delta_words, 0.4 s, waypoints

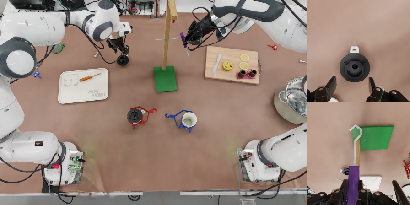R 154 770 631, -65 76 -5, 8 0 -100, 21. L -215 942 679, 0 100 0, 90 0 -44, 58. Camera 1045, -1 93 36, 100 1 0

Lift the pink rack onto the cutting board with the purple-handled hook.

R left 6 down 3 tipright 1 close 20 L right 0 tipaway 0
